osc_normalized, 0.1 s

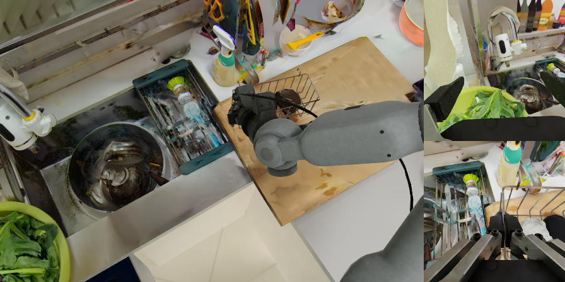R 527 -314 148, 68 -18 -71, -26 -97 0, 5. L 416 322 319, 92 -27 -29, -28 -96 2, 100. Camera 143 -12 971, 36 -21 -91, -51 -86 0

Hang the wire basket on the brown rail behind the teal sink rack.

[0.031, 0.104, 0.012, 0.005, -0.004, 0.040, 1.00, 0.000, 0.000, 0.000, 0.000, 0.000, 0.000, -1.00]
